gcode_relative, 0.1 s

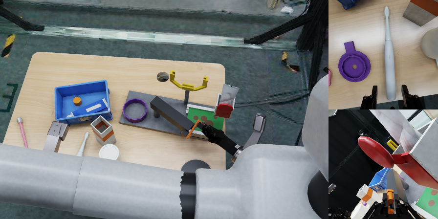R 356 146 137, 59 81 1, 54 -38 -75, 11. L 181 567 73, 31 -5 -95, -13 -99 0, 46. Camera -147 225 1115, 49 4 -87, 8 -100 0

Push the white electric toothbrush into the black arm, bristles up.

T1 G91 G1 X-2.4 Y1.7 Z2.7 A-2.2 B-3.0 C-0.1 S0.0
T2 G91 G1 X0.0 Y0.0 Z0.0 A0.0 B0.0 C0.0 S46.3
